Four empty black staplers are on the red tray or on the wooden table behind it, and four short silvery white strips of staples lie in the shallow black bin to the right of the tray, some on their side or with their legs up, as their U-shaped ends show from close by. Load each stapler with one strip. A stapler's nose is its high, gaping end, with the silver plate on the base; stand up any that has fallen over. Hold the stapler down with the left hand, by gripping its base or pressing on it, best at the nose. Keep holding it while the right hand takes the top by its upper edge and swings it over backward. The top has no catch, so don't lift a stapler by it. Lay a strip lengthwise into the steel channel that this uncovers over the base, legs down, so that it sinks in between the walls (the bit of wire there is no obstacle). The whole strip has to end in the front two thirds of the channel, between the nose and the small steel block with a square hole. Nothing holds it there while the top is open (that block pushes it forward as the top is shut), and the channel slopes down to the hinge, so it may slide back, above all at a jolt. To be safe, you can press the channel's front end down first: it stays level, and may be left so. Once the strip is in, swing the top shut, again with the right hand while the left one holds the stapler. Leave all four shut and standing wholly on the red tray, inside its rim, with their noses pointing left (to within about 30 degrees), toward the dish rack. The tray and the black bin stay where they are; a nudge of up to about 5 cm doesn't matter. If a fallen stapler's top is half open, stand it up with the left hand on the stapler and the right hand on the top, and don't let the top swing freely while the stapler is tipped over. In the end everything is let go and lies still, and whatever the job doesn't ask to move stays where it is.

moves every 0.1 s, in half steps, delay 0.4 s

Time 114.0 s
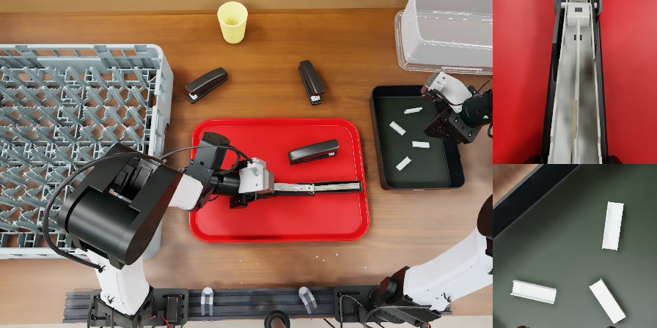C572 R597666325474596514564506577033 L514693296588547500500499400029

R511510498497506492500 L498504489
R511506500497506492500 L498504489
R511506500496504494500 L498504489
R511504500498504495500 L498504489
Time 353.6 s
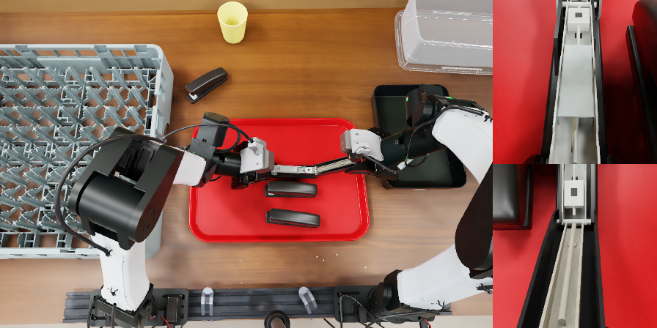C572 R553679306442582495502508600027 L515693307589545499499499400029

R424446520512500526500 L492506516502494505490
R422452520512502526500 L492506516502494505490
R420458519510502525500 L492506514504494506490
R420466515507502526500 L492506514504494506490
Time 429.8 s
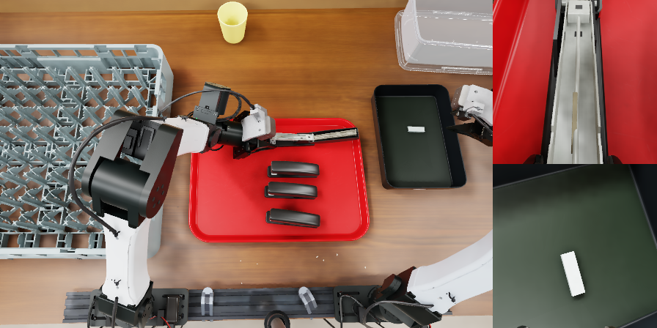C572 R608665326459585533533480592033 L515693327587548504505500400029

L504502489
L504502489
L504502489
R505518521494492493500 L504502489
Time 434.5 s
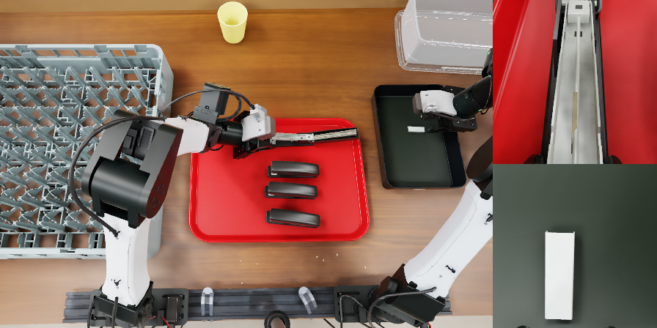C572 R609691336476597497503503600033 L515693327587548504505500400029

R489488496 L504502489
R492490493 L504502489
R490490492 L504502489
R491488490 L504502489
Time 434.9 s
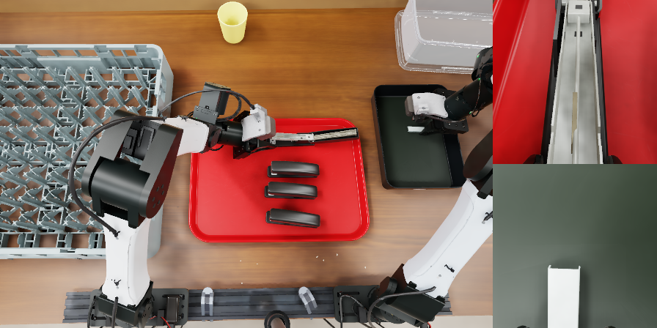C572 R606693336476597497503504600033 L515693327587548504505500400029

R491486490 L504502489
R491486490 L504502489
R491486490 L504502489
R491486490 L504502489
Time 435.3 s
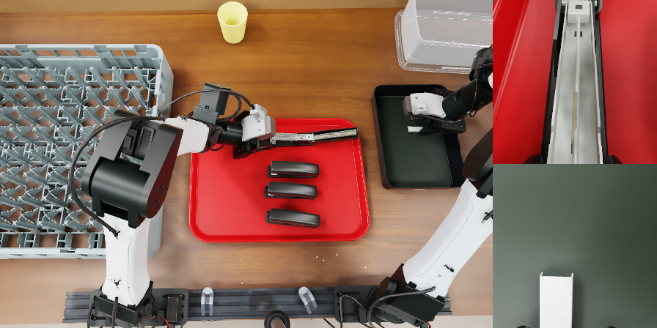C572 R606694336476597497503503600033 L515693327587548504505500400029

R493486495 L504502489
R496488499 L504502489
R497490501 L504502489
R497492501 L504502489
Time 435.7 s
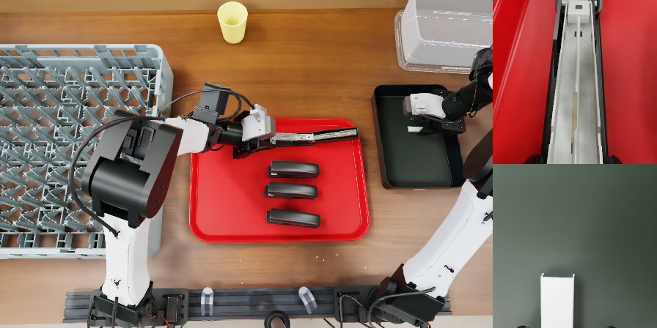C572 R606694336476597498504503600033 L515693327587548504505500400029

R498498499 L504502489
L504502489
L504502489
L504502489
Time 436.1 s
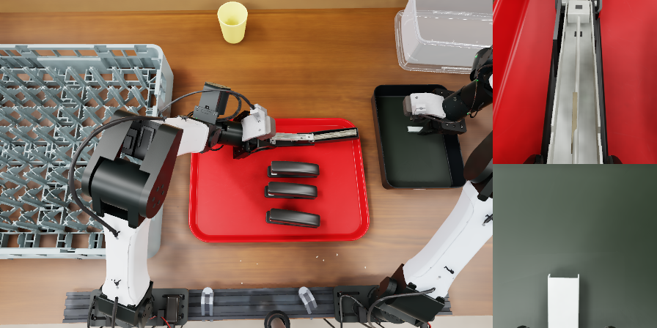C572 R606692336476597498504503600033 L515693327587548504505500400029

L504502489
R499504502 L504502489
R497508501 L504502489
R500512500 L504502489
R500516500 L504502489
R499512502 L504502489
R500510500 L504502489
R500510500 L504502489
R499510502 L504502489
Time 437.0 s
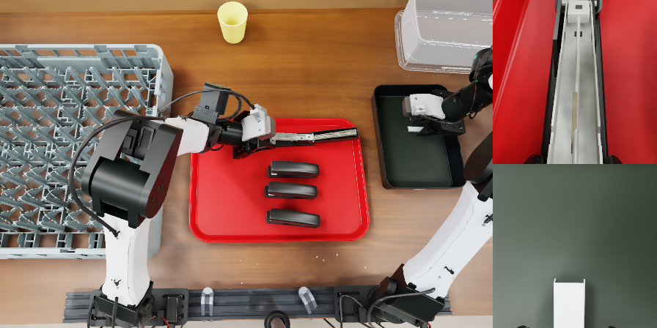C572 R605693335476597498504503600033 L515693327587548504505500400029

R499508502502500501475 L504502489
R501508503502500501475 L504502489
R500506500500500500490 L504502489
R500504500 L504502489
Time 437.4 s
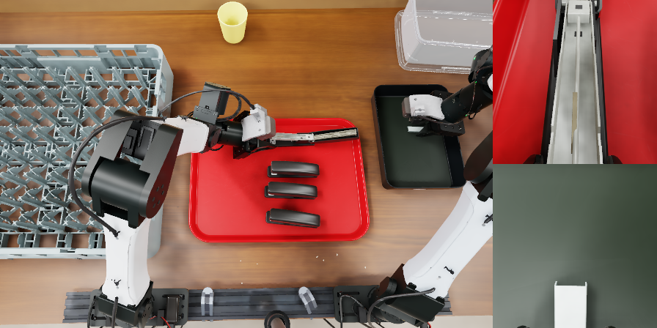C572 R605694335476597498504503600033 L515693327587548504505500400029

R500504500 L504502489
R501504498 L504502489
R501504498 L504502489
R501504498 L504502489
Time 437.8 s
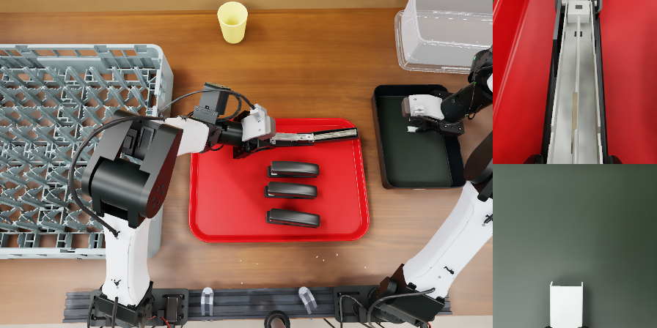C572 R605694335476597499504503600012 L515693327587548504505500400029

R501504498 L504502489
R501504498 L504502489
R501504498 L504502489
R501504498 L504502489
L504502489
L504502489
L504502489
L504502489
L504502489
L504502489
L504502489
R498462510504498500500 L504502489
R499422521510498497505 L504502489
R478388519511496500500 L504502489
R457360522514494503500 L504502489
R428350515514494508500 L504502489
R410358511513494511500 L504502489
R409386504510496512500 L504502489
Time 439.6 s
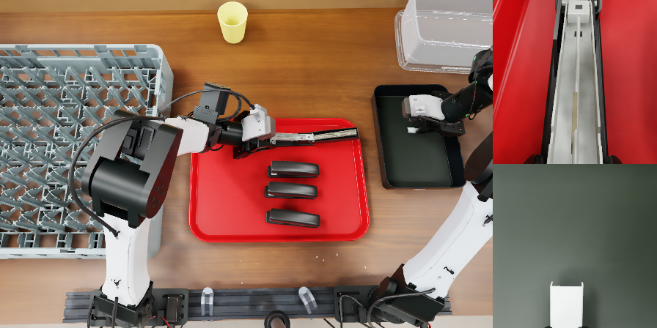C572 R603688334474596495503506600012 L515693327587548504505500400029

R414412502508498512500 L504502489
R418426497507500511500 L504502489
R440442494503502510500 L504502489
R435454490503504510500 L504502489
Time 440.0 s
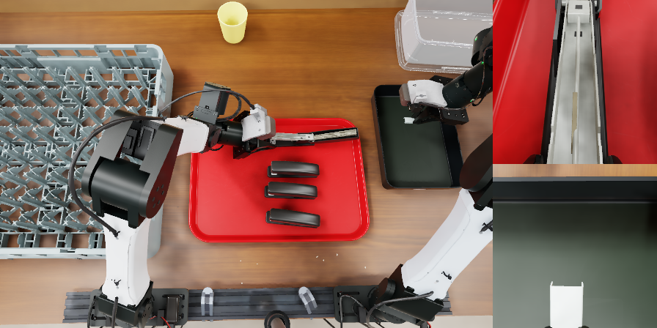C572 R589672333469595495497505600012 L515693327587548504505500400029

R428462488502504511500 L504502489
R412462484502502511500 L504502489
R434462492503502510500 L504502489
R434466494505504510500 L504502489
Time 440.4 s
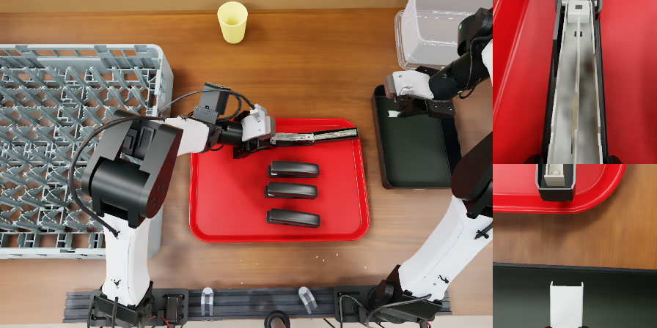C572 R580667332465593494496505600012 L515693327587548504505500400029

R427474494505504510500 L504502489
R414476489502502511500 L504502489
R404480487501502513500 L504502489
R407486486501504513500 L504502489
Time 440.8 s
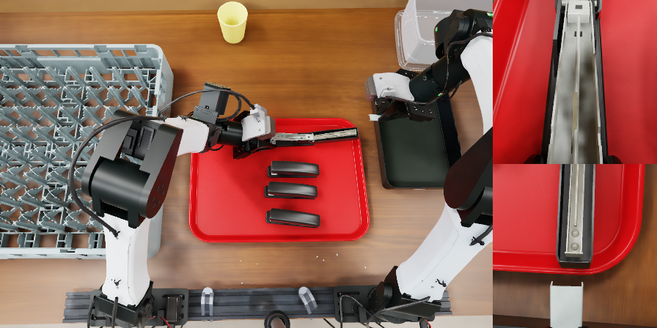C572 R569665329461592492495507600012 L515693327587548504505500400029

R411488486499506513500 L504502489
R411494486499506513500 L504502489
R413500486499506515500 L504502489
R420502487499506515500 L504502489
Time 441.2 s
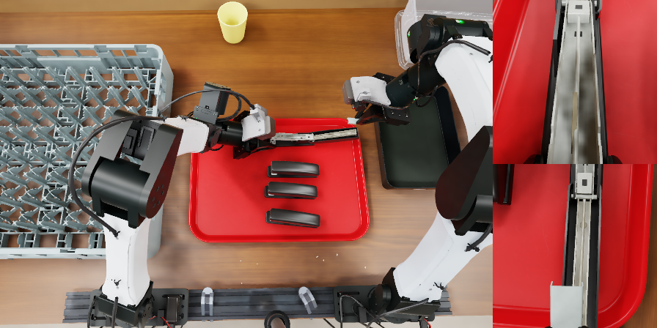C572 R555667327457590491493507599012 L515693327587548504505500400029

R424508493499508515500 L504502489
R429510497501508513500 L504502489
R437506497501508513500 L504502489
R456494496498506510500 L504502489
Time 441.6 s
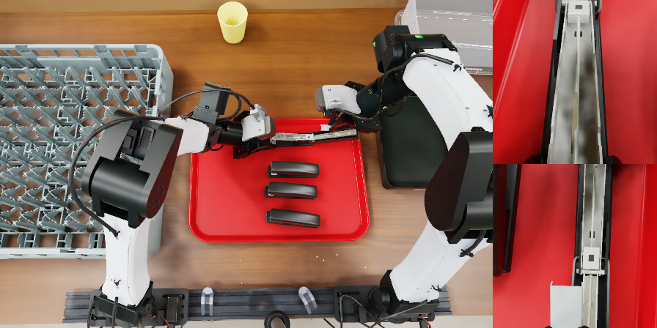C572 R541672325453587490492508599012 L515693327587548504505500400029

R466492500498506510500 L504502489
R469496508503506510500 L504502489
R468502505501504509500 L504502489
R472500500499502508500 L504502489
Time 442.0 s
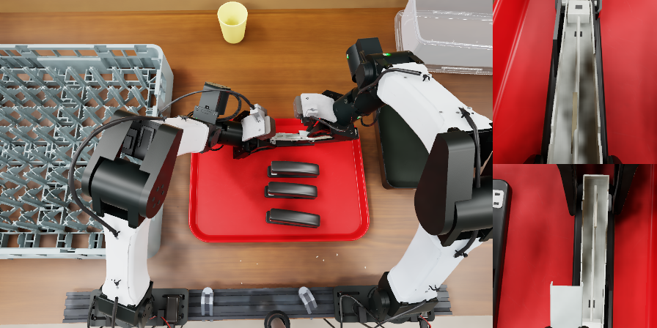C572 R532677324449585491493507600012 L515693327587548504505500400029

R474500501499502508500 L504502489
R482498502498502506500 L504502489
R484500503499502504500 L504502489
R485504507500502504500 L504502489
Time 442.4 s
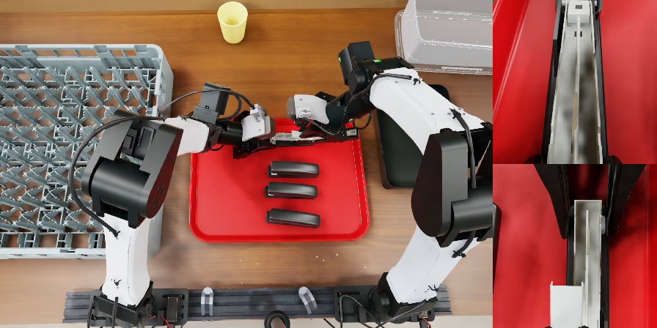C572 R528679325446584494495504600012 L515693327587548504505500400029

R482508508500504504500 L504502489
R483508506 L504502489
R487506501 L504502489
R489504500 L504502489
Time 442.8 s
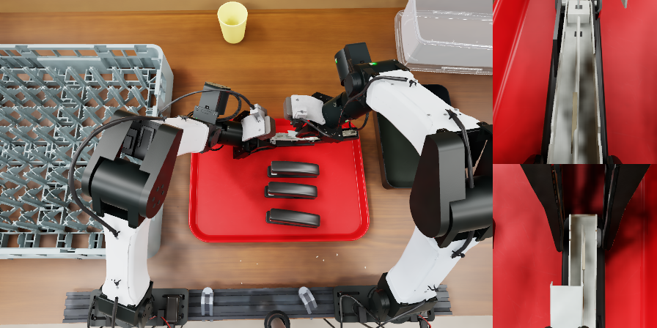C572 R527680326445584496495502600012 L515693327587548504505500400029

R491502501 L504502489
R491502501 L504502489
R491502501 L504502489
R493498502 L504502489
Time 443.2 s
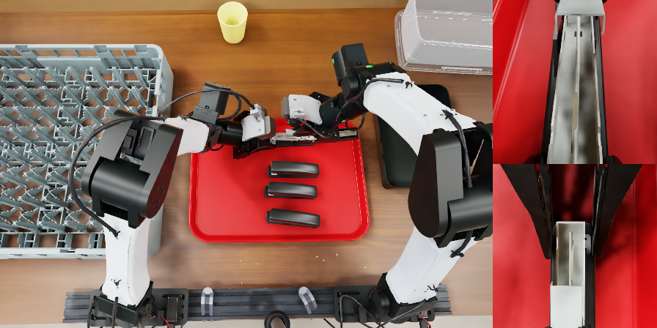C572 R526681327445583497496501600012 L515693327587548504505500400029

R494496504 L504502489
R496492505 L504502489
R498494506 L504502489
R498494506 L504502489
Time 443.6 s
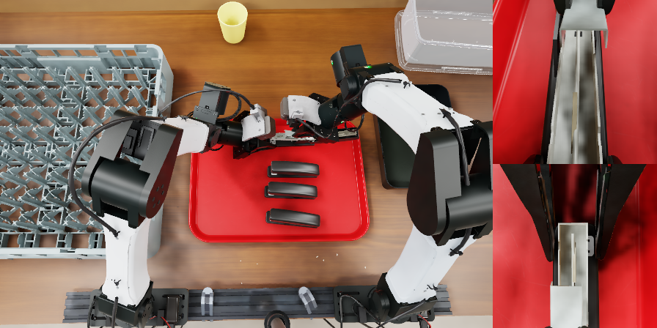C572 R525682326444583495497503600012 L515693327587548504505500400029

R499494508 L504502489
R500496504 L504502489
R500498504 L504502489
L504502489
